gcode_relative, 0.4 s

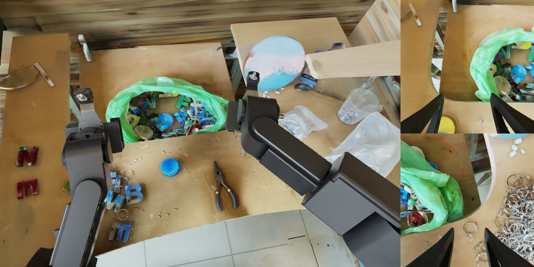R 595 -184 116, 34 -7 -94, -19 -98 1, 40. L 579 162 151, 68 7 -73, 10 -99 0, 60. Camera 272 20 750, 42 -13 -90, -10 -99 10

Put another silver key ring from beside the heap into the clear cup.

T1 G91 G1 X-1.1 Y-0.4 Z-7.9 A0.0 B0.0 C0.0 S40.8
T2 G91 G1 X0.0 Y0.0 Z0.0 A0.0 B0.0 C0.0 S60.0
